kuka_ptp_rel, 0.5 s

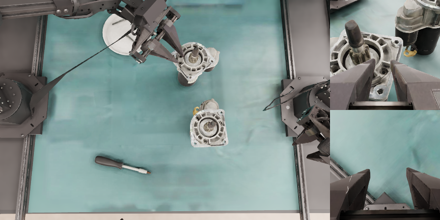R joints 46 -49 51 0 64 1, -139 -327 201, -29 30 -91, 71 70 1, 39. L joints 31 14 14 -77 58 112, 96 -29 194, -53 -74 -41, -81 59 -3, 16. Camera -164 13 799, 19 -2 -98, 1 -100 2

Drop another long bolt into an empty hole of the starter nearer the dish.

R: GRIP(40.2)
L: PTP_REL {A1 3.81, A2 -6.35, A3 1.02, A4 6.95, A5 1.40, A6 -14.85}
